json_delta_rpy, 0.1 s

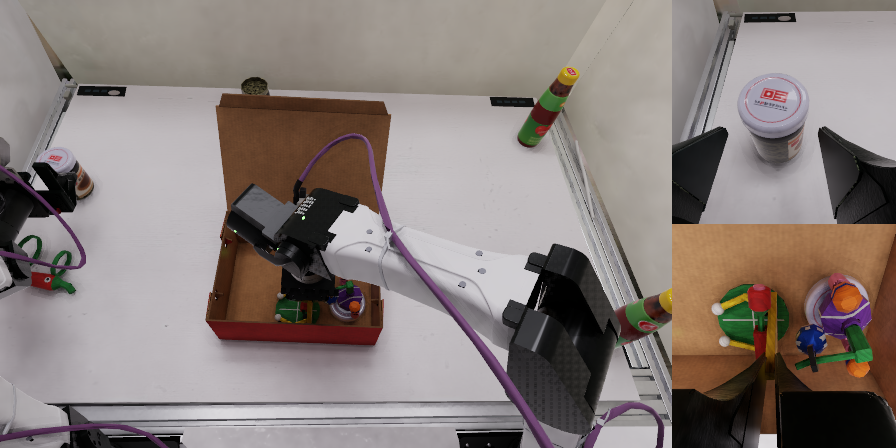R 237 18 81, 30 -2 -95, -5 -100 0, 7. L 449 484 97, 99 1 -13, 1 -100 0, 79. Camera -1 5 702, 51 -4 -86, -2 -100 4

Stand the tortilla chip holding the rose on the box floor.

{"right": {"position": {"x": 0.1, "y": -0.6, "z": 0.1}, "grip": 0.00}, "left": {"grip": 0.90}}
